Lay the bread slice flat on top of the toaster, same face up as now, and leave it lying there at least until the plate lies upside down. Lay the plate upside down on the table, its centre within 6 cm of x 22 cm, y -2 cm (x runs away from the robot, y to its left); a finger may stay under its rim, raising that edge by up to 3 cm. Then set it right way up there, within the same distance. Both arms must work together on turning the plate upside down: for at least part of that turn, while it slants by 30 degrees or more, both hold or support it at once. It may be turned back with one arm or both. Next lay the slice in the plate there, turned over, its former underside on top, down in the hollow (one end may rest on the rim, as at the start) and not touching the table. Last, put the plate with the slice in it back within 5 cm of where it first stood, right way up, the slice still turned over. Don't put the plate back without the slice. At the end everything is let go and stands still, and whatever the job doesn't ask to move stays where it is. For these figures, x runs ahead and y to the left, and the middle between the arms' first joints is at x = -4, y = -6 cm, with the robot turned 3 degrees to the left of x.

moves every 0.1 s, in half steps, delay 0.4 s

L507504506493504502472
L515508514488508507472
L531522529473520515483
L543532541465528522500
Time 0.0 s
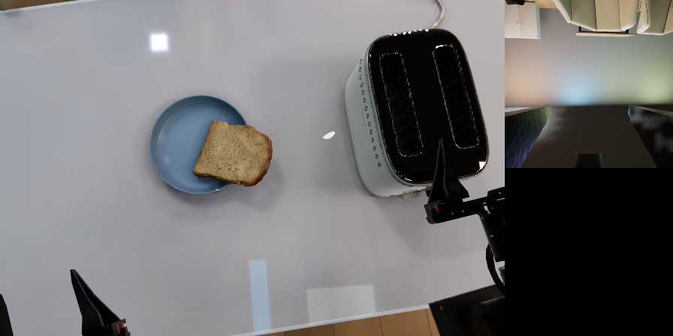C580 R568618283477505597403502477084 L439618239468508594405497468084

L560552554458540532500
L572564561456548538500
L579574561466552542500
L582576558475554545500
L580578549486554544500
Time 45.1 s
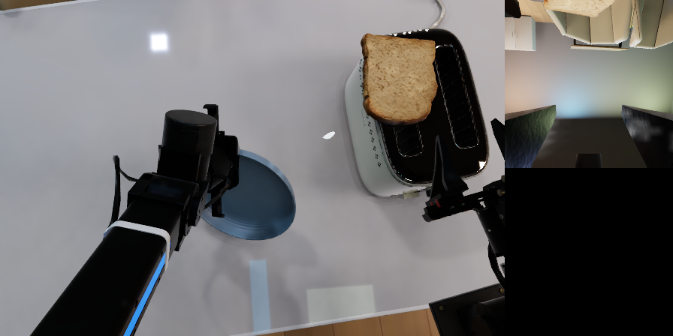C580 R565619284474514595404504473070 L493667288532586539503540409005

R500494500 L454576465438466508495
R500494500 L454576456438466508495
R500496500 L455576451438466508495
R500496500 L466566449446472508495
R498496499 L472558449453476506495
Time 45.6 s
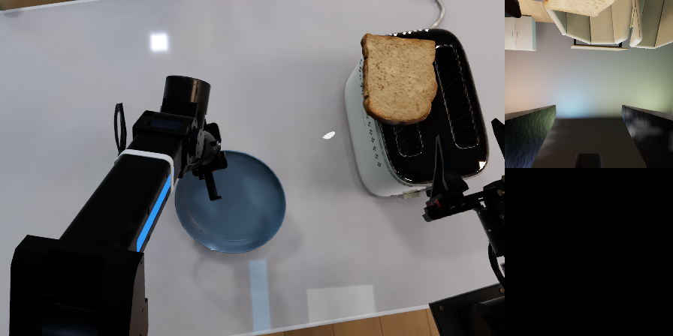C580 R566619284474514596404504473070 L484683290520598509526504404005

R498496499 L485544455464484503495
L490536460473488501495
L496530470483494502495
L496526476487496503495
L495522480491498504495
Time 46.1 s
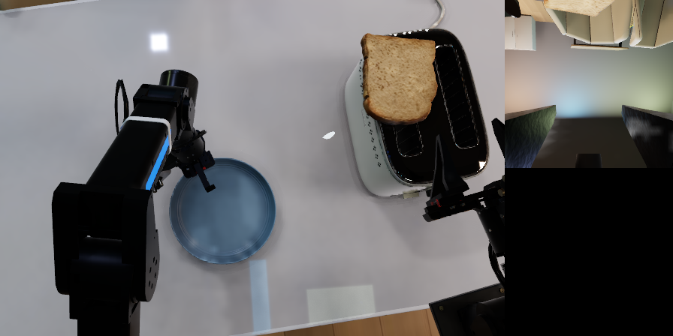C580 R565619284474513596404504473070 L476698287515597483544478413005

L495518480491498504495
L495514482493500504495
L495512482493500504495
L494510484493500504495
L494510484493500504495
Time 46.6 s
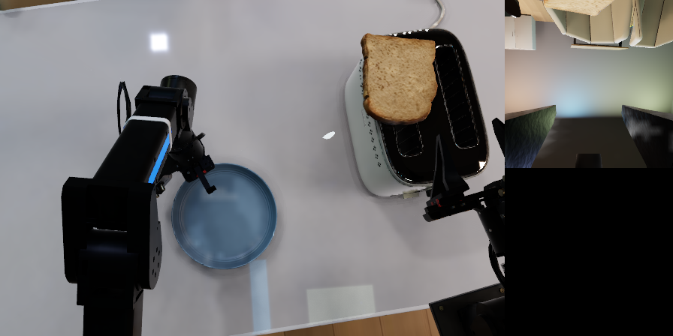C580 R565619284474513596404504473070 L476703284517595476548470417005

L494510484493500504495
L492510483493500504495
L494510484493500504495
L494510484493500504495
L492510483493500504495
L494510484493500504495
L494510484493500504495
L493510481493500504495
L493510481493500504495
L494508484493500504495
L494508484493500504495
L494508484493500504495
L494506484493500504495
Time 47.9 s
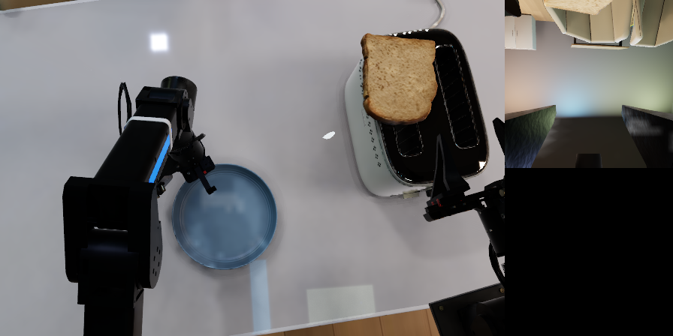C580 R566618284474513596404504473070 L476704284517595476548470418005

L494508484493500504495
L494508484493500504495
L494508484493500504495
L494508484493500504495
L494506484493500504495
L494506486493500504495
L493504488495500503495
L494504490
L494502490
L494500492
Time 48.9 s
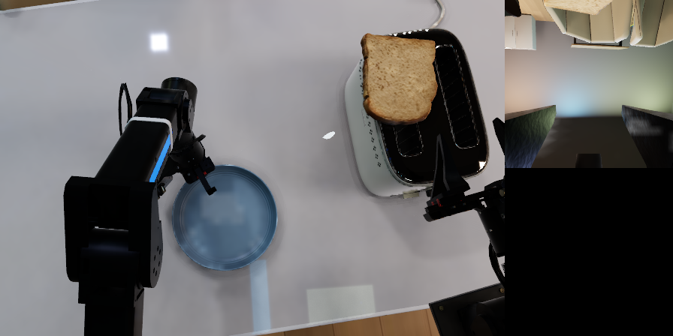C580 R566618284474513596404504473070 L476704283517595475548469418005

L493500494
L495500495
L493500494
L495500496
L495500495497500503540
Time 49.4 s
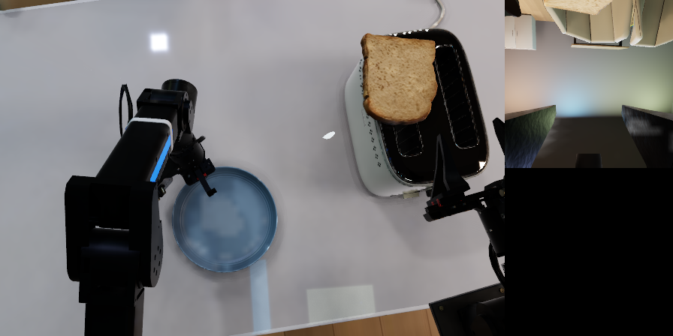C580 R566618284474513596404504473070 L476705282517595474548468418005

L495500495497500503540
L498500493498500501540
L498500491496500501521
L498498491496500501508
L501498490
L499498487
L501498488
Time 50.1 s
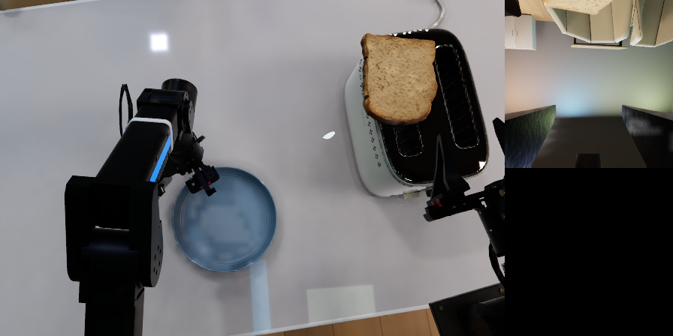C580 R566618284474513596404504473070 L475705283516595474548470418050

L501498490
L498490491
L498482493
L498468501496500499500
L497454512501500496500
L509458534511502489500
L526470551520506481500
L554490575537514471500
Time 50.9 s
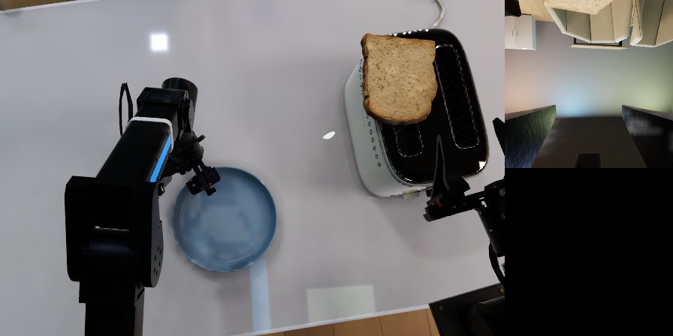C580 R566618284474513596404504473070 L475704283516595474548470418055

L574502593549518464500
L592498604560524456500
L600492606564530455500
L603478594568536456500
L600466588570538457500
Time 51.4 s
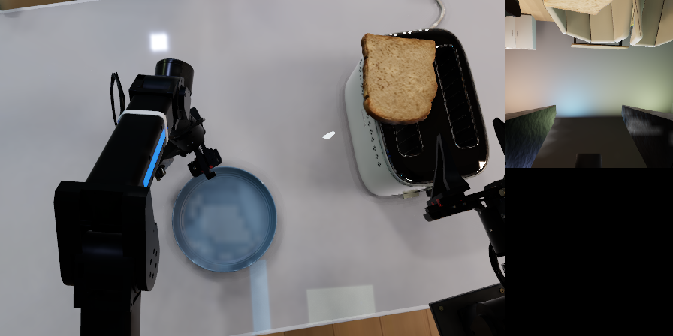C580 R566618284474513596404504473070 L480698296526596491542481411055

L600446575574540458500
L598436560575542460500
L593426540576546465500
L587420524575548467500
L580418503577548469500
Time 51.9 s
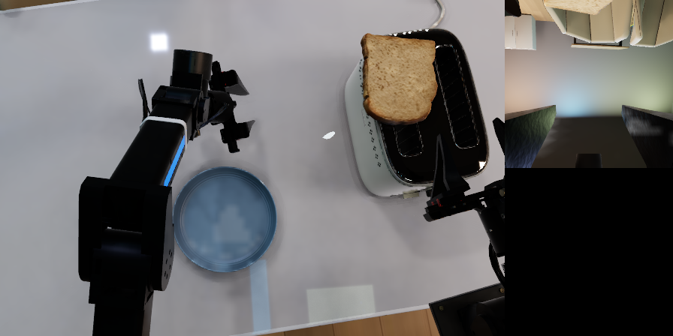C580 R566618284474513596404504473070 L502694318557577528518521404055

L576418488578550472500
L569420467580550474500
L563422453579550476500
L554430440580548480500
L548438430577548484500
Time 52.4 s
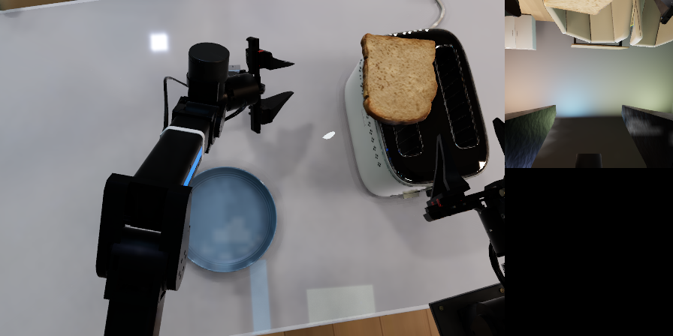C580 R566618284474513596404504473070 L521678326584538538501569427055

L546456436566540487500
L546468444555532490500
L552484462535520495500
L556490478521514498500
L551498489511508499500
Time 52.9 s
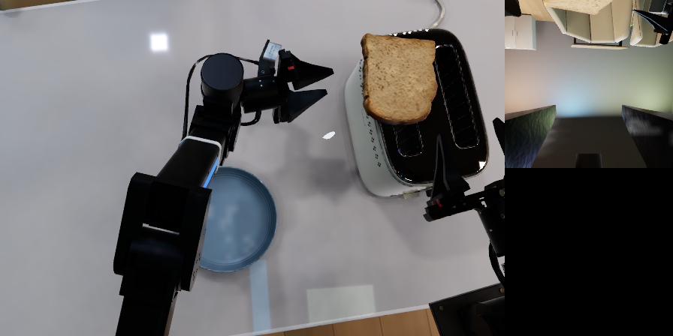C580 R566618284474513596404504473070 L535662316598507518498597477055

L545506496
L529508500
L521506499
L509504498
L502504499
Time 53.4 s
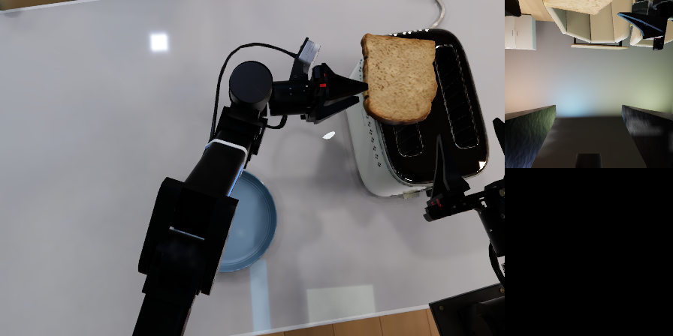C580 R566618284474513596404504473070 L547658310600500506500600498055

L499506498
L499506498
L499506498
L499504498
L499504496
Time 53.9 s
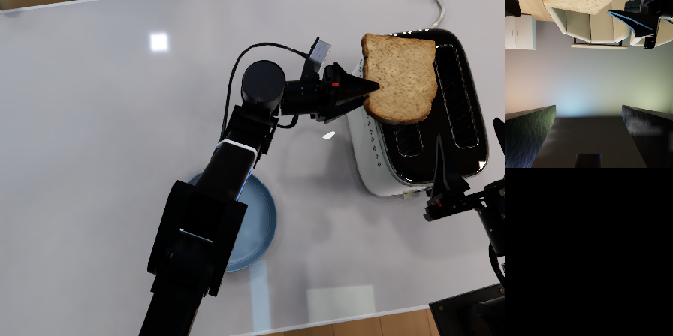C580 R566618284474513596404504473070 L551659310600500506500600498055

L499504496
L499504496
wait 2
L501502496502502501460
L502500499500502500460
L502500499500500500460
L502502499500500500477
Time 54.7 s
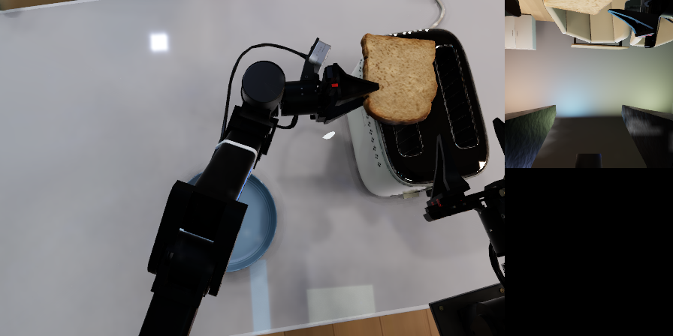C580 R566618284474513596404504473070 L551659310600500506500600498055

L503502497500502500480
L503500497498502501480
L499496498498502501481
L497490497
L482478497
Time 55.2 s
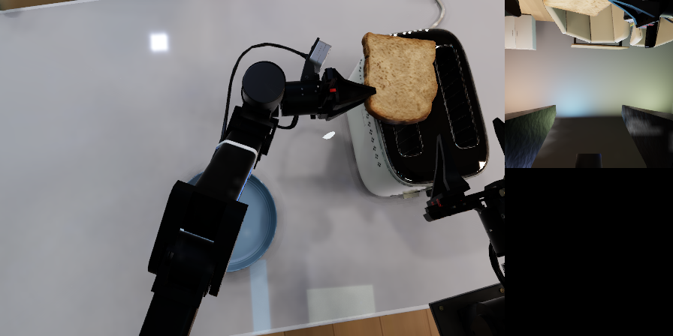C580 R566618284474513596404504473070 L551659310600500507500600499020

L466466495500500500490
L435460495501498498490
L415456493502494499490
L398468485489492501490
L394478479477488502490
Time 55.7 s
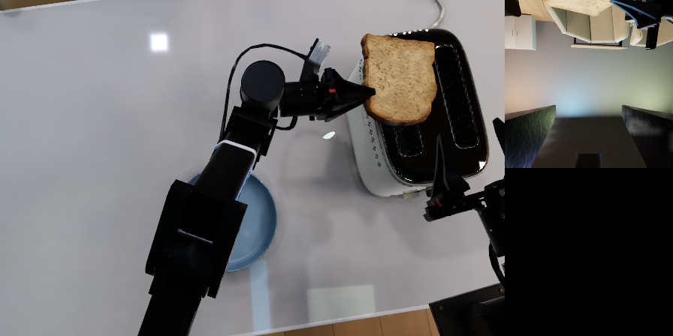C580 R566618284474513596404504473070 L550658309600502507499600497019

L402492471451484505490
L409502469430480506490
L419510463407476506490
L420520459395472506490
L420526458389470505490
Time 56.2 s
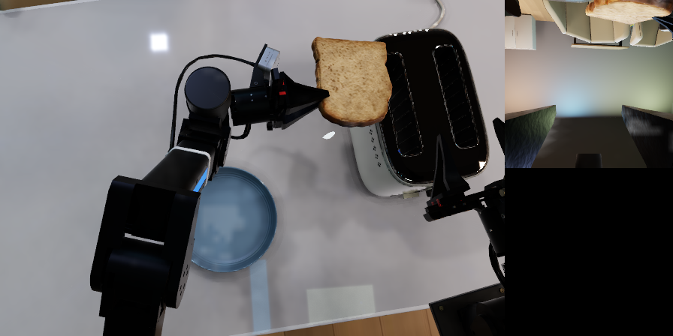C580 R566618284474513596404504473070 L528653306599505515498599484019

L420528458387468502490
L421530456386468500490
L422528452385468498490
L421526449386468494490
L423524448386468492490
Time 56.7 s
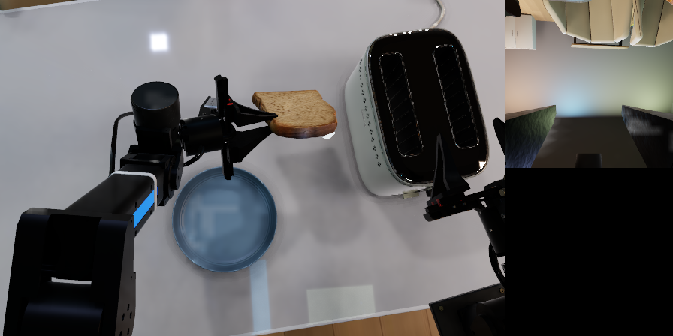C580 R566618284474513596404504473070 L509657297594525524504562421019

L425524448387468490490
L426530445385470487490
L427538441382470484490
L428538439381470482490
L437542443393474481490
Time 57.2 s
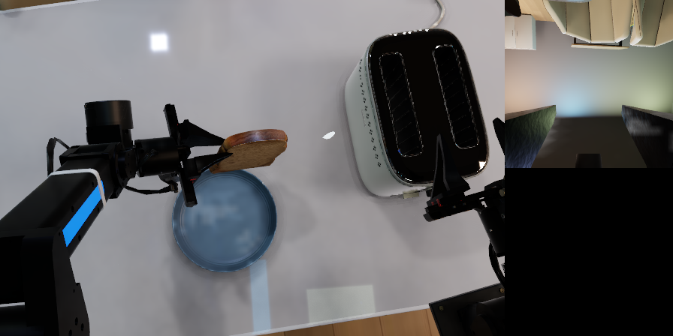C580 R566618284474513596404504473070 L490664287589542518528483405019

L448542448405476482490
L469548462431484485490
L480550474449488488490
L494548484471494492490
L501542488481496495490
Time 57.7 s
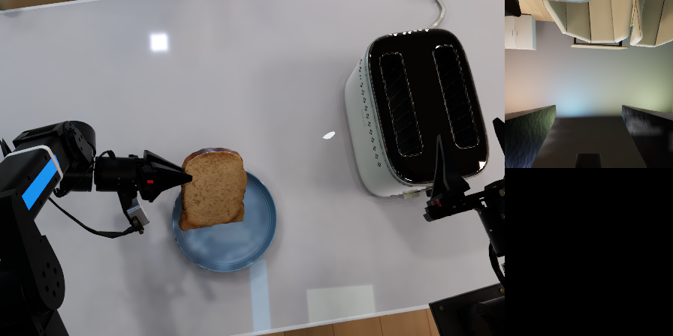C580 R566618284474513596404504473070 L472675277591542503539420454019

L502530492486496496490
L504522495488496497490
L503510497490498497490
L503504497490498497490
L504498495491498495490
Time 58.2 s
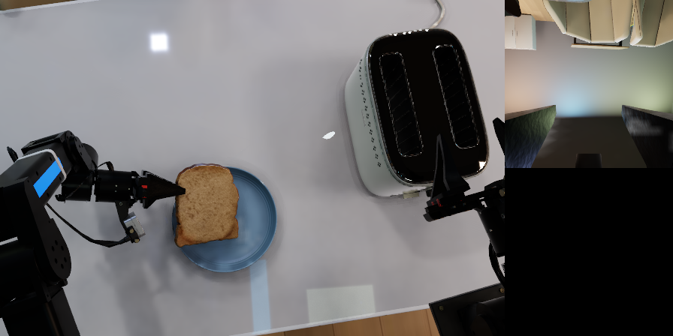C580 R566618284474513596404504473070 L468688274593538499536410476019

L504496495491498495490
L504494495490498497490
L504494495490498497490
L504494495492498498490
L504494495492498498490
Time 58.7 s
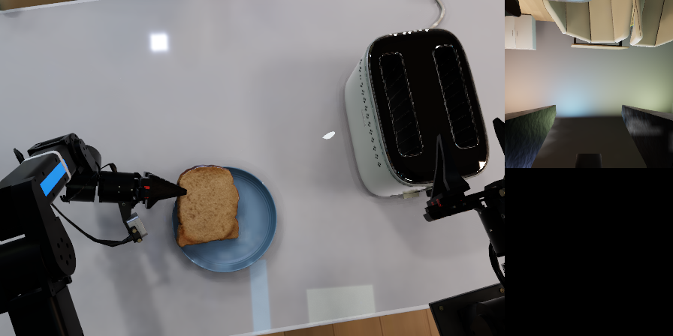C580 R566618284474513596404504473070 L468692274593538498536410477019

L504494495492498498490
L501492496492498498490
L501492496492498498490
L501492496492498498490
L503492497492498498490
L503492497492498498490
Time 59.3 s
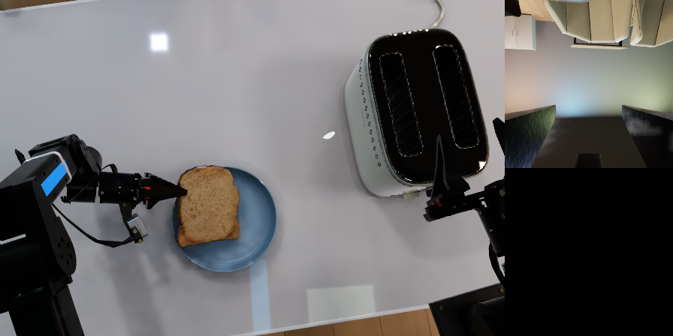C580 R566618284474513596404504473070 L468692274593537499536409477019

L501492496492498498490
L501492496492498498490
L501492496492498498490
L501492496492498498490
L501492496492498498490
L501492496492498498490
L501494496494500498490
L501494498
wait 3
L500498500498500499527
L500498500500500500527
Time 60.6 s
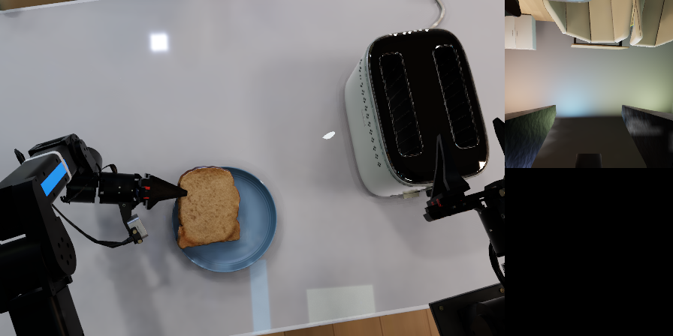C580 R566618284474513596404504473070 L468691273593536498535409480019

L500500500500500500522
hold
hold
hold
hold
hold
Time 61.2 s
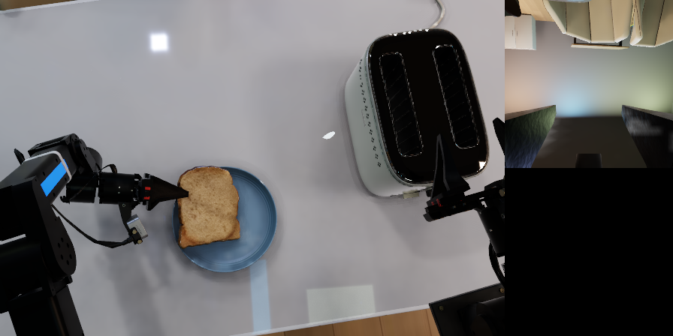C580 R566618284474513596404504473070 L468691273593536498535408481045

hold
L496500501
L492498500
L480494499
L468492497
L464480496
L465470491498502499500
L482464481509512506500
L492462475517520515500
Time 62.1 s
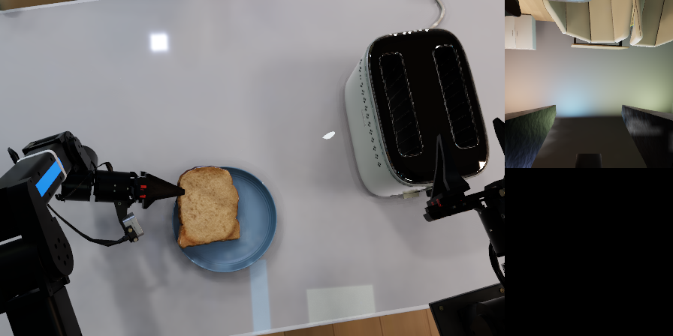C580 R566618284474513596404504473070 L466690274593537498536409480045

L510476463532534525500
L519496453543542532500
L521510446552550539500
L521518446559556543500
L519520447560558545500
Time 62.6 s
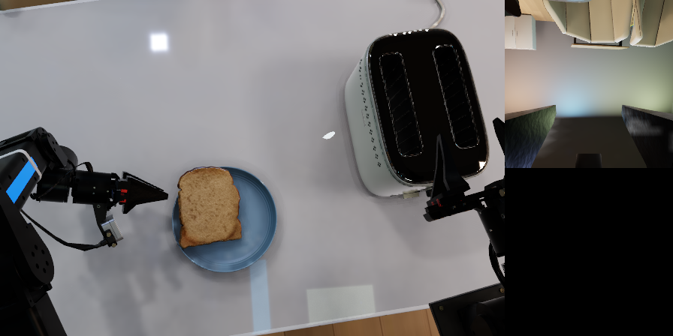C580 R566618284474513596404504473070 L460683271592540495538411475045

L518522451562558546500
L517522453562556546500
L514520456562556546500
L513518460562558546500
L514516462564558546500
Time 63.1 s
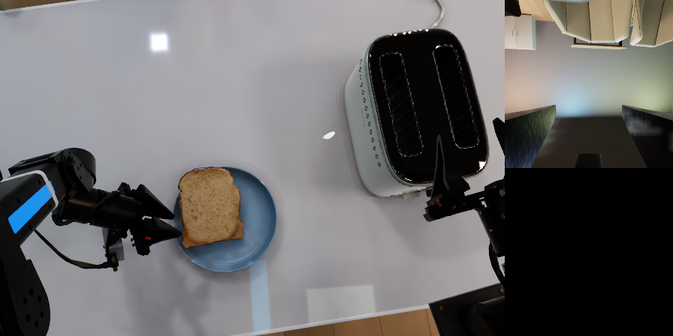C580 R566618284474513596404504473070 L467683255569571483540444427045

L516516465564558546500
L517514469564558546500
L514514481559550541500
L511514491556544536500
L510522509545532525500
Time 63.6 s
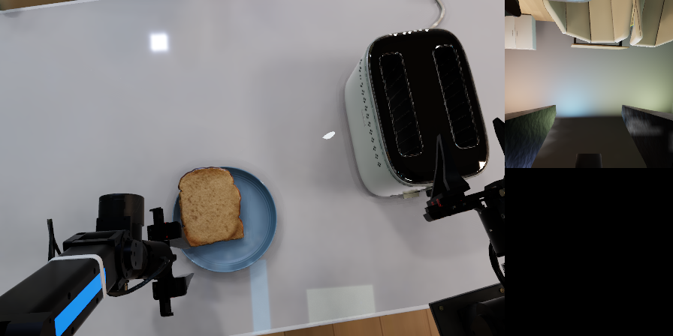C580 R566618284474513596404504473070 L473686239535594496510492401045

L510526524536522518500
L509538536525512509500
L506548539517506505500
L506546537512502501500
L506540533510502503500
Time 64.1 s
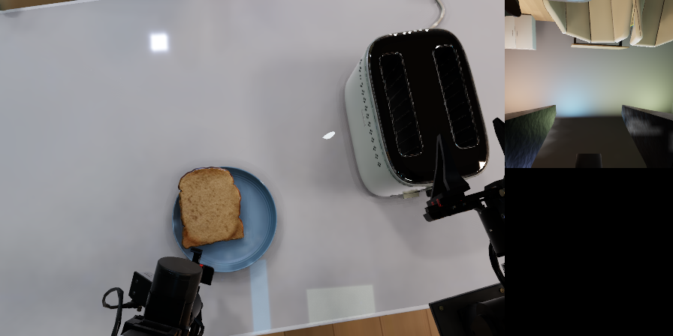C580 R566618284474513596404504473070 L477691230512597520473523406045

L503528526510502503500
L501518519508502502500
L500506515508500502500
L499498512508500502500
L499496512508500502500
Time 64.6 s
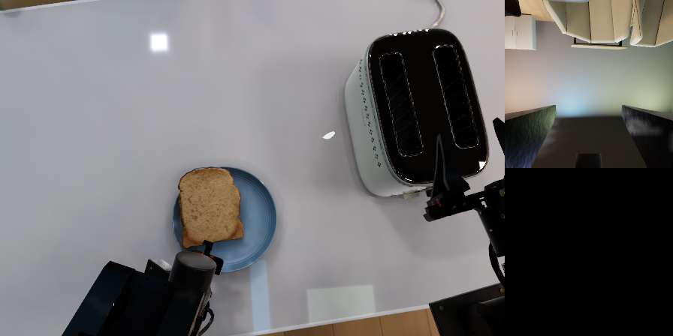C580 R566618284474513596404504473070 L479703235511596525469527409045

L497496510506500502500
L499496510506502502500
L497496510506502502500
L497496510506502502500
L497496510
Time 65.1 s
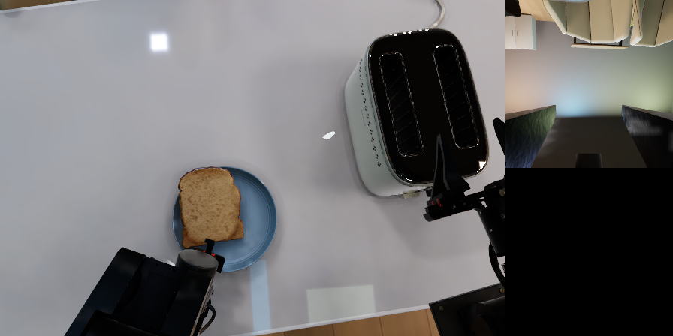C580 R566618284474513596404504473070 L479705236511596526469528409045

L500496508
L500496508
L500498508
L500498508
L498498508
L498498506
L498498506
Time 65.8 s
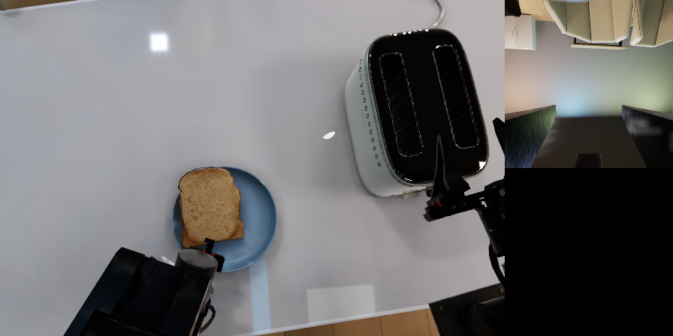C580 R566618284474513596404504473070 L479705236511596527469529409045

L498498506
L498498506
L498498506
L499498504
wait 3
L502502507500500500460
L503504513500500500460
L500504508500500500468
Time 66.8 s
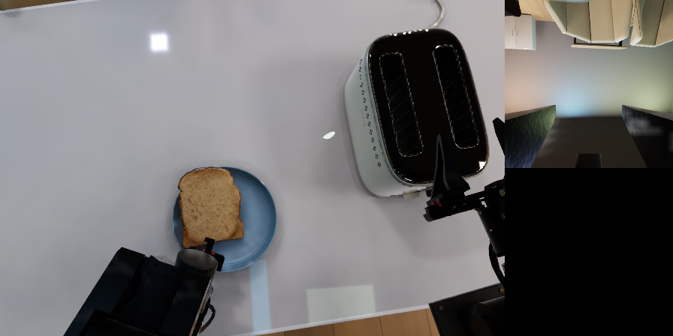C580 R566618284474513596404504473070 L479704237510595528469530410045

L498502499500500500488
hold
hold
hold
hold
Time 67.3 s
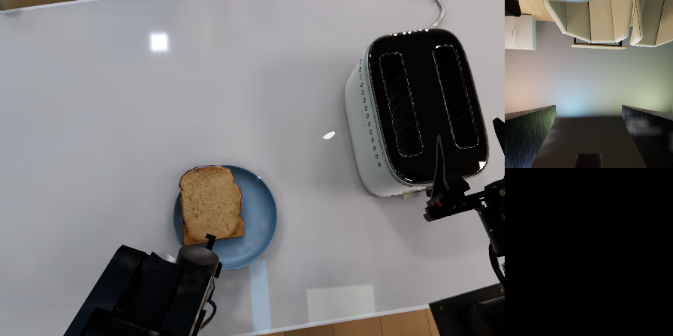C580 R566618284474513596404504473070 L479705238510595528468530410005

L499494502
L499488502
L501474504504500499496
L503464511507500498496
L502456530512498495496
L501452544514498495496
L494454561514496495496
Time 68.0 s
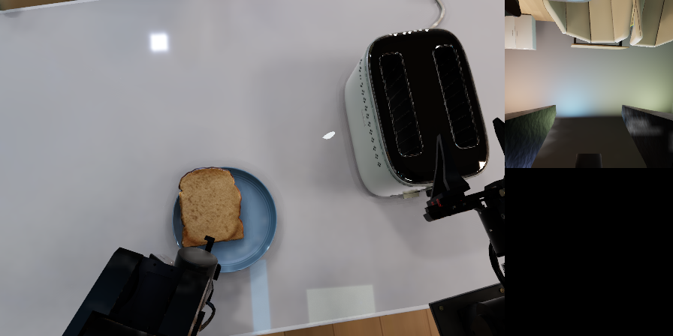C580 R566618284474513596404504473070 L478704237510596527468529410005

L491460570510498494496
L483470593507496496496
L480478604507496496496
L476488610505496497496
L475498607503496497496
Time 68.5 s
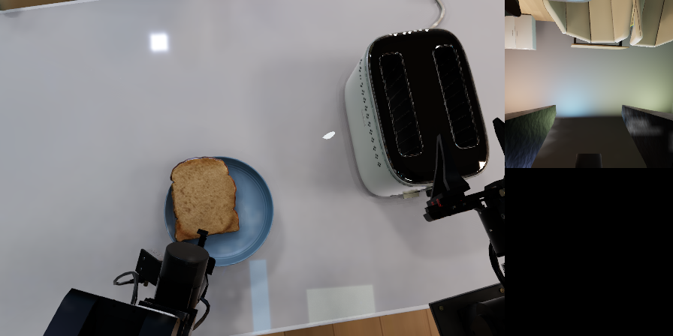C580 R566618284474513596404504473070 L476696243510594531471533410005

L479510592501496496496
L484518581501498498496
L492524560499500498496
L495524548499500498496
L501524534499500498496
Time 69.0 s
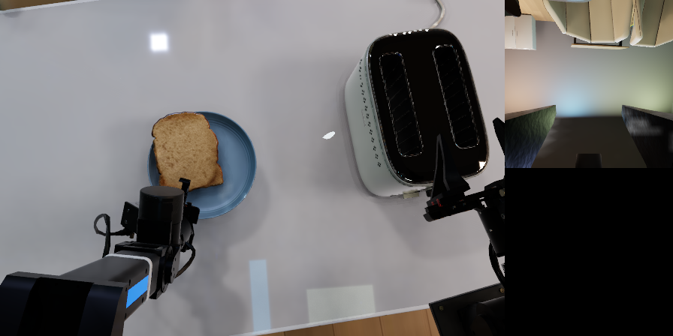C580 R566618284474513596404504473070 L469694265508594533476533409005

L504522524
L507516519503502497496
L509510521
L506506516
L506504510
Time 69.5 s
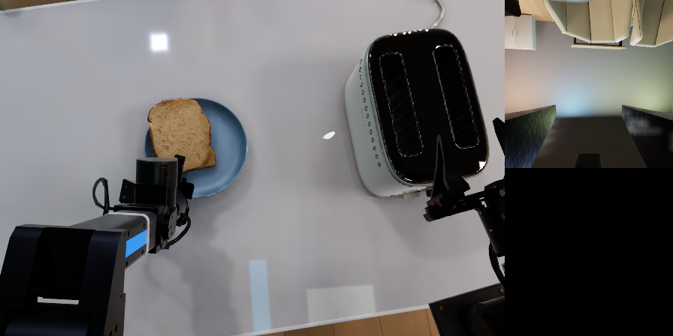C580 R566618284474513596404504473070 L466702273506596527477528407005

L504500507
L504500507
L503500505
L503500505
L503500505
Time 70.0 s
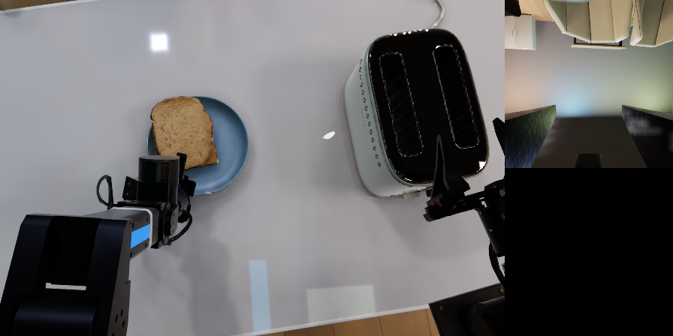C580 R566618284474513596404504473070 L466705275508596528477529407005

L503500505
L503500505
L503500505
L503500503
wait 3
L504500501500500500531
L504500501500500500531
L502500499498500499522
L500502494498498499505
L498502491
L498502493
L497502495
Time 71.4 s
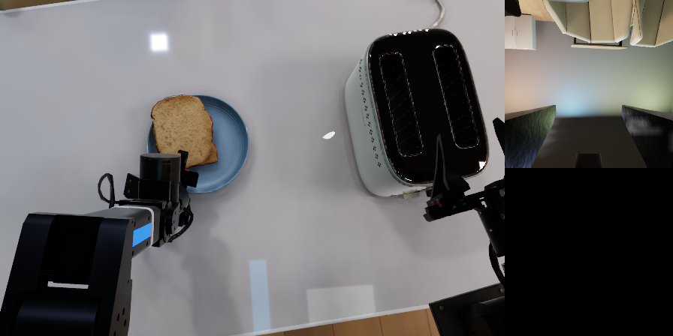C580 R566618284474513596404504473070 L467704276508595530476531408032

L498492493
L497484489
L494460484
L493444479500498500500
L491418471511498499500
